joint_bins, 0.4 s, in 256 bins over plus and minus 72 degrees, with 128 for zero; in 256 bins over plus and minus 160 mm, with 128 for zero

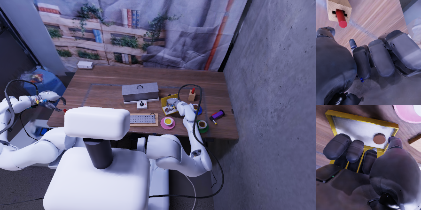R joints -60 -39 -5 -108 -44 6 42, 524 -214 45, 0 18 -98, -100 3 0, 40, tips -53 -139 241, -48 -187 240, -19 -135 144, 4 -133 147, 21 -137 140. L joints 90 65 -42 -77 27 -58 -23, 378 535 169, 4 9 -100, 100 -8 3, 39, tips -83 142 217, -83 191 217, -35 142 114, -14 141 109, 7 145 107. Camera -238 -211 1100, 60 6 -80, 10 -100 0

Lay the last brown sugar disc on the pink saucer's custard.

132 130 123 138 125 131 121 116 128 128 128 128 128 128 128 128 128 128 128 128 128 128 128 128 128 128 128 128 128 128 109 128 128 128 128 128 128 128 128 128 128 128 128 128 128 128
